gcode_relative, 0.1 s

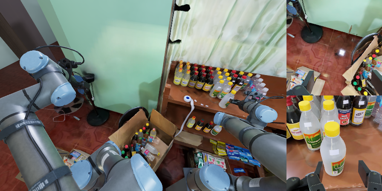R 458 -645 592, 77 -27 -57, -33 -95 0, 58. L 376 395 746, 48 0 -88, 2 -100 1, 88. Camera -109 41 1237, 68 -1 -74, 1 -100 3

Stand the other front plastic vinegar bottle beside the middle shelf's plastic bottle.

T1 G91 G1 X4.5 Y1.5 Z12.6 A0.0 B0.0 C0.0 S58.4
